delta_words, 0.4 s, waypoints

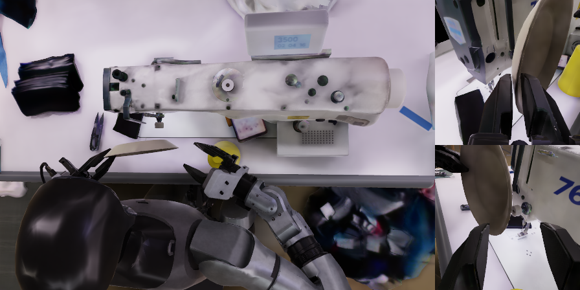R -152 684 -25, -87 14 48, 47 -11 88, 43. L -329 687 -24, 71 17 68, 68 8 -73, 8. Camera 863, -15 99 0, 99 15 0

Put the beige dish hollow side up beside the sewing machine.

R left 1 up 1 tipaway 0 close 1 L right 3 up 2 away 1 tipaway 1 close 8
